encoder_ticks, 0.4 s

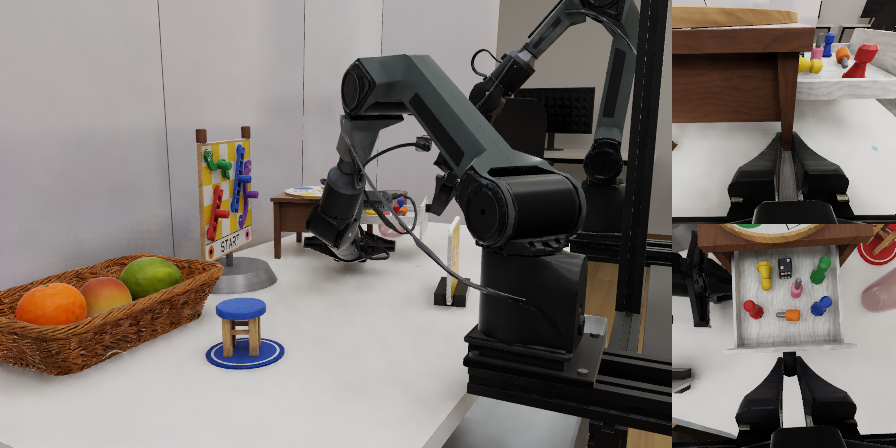R joints 7 84 -33 6 19 -13, 285 -253 99, 37 12 -92, 29 -96 -1, 16. L joints -35 149 -87 56 -42 -30, 398 -131 20, 26 -87 -41, -96 -29 0, 11. Camera -123 877 282, 48 -86 -18, -87 -49 0
2127,3007,1670,2117,2264,1900,16,1648,3745,1061,2683,1565,1705,11

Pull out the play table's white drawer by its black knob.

2122,2992,1684,2112,2294,1889,0,1648,3745,1061,2683,1565,1705,0
